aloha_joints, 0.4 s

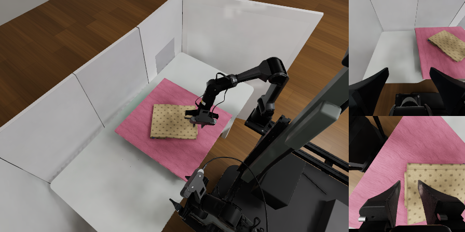R joints 38 96 -63 26 51 -102, 224 -19 160, -3 37 -93, 80 57 20, 37. L joints 1 0 -29 -1 69 3, 99 306 261, 78 2 -63, 1 -100 -2, 100. Camera 10 463 1116, 31 -41 -86, -80 -60 0
[0.015, 0.005, -0.505, -0.013, 1.207, 0.056, 1.00, 0.667, 1.679, -1.105, 0.449, 0.899, -1.783, 0.37]

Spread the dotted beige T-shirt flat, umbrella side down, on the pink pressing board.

[0.015, 0.005, -0.505, -0.013, 1.207, 0.056, 1.00, 0.674, 1.696, -1.095, 0.458, 0.873, -1.796, 0.36]
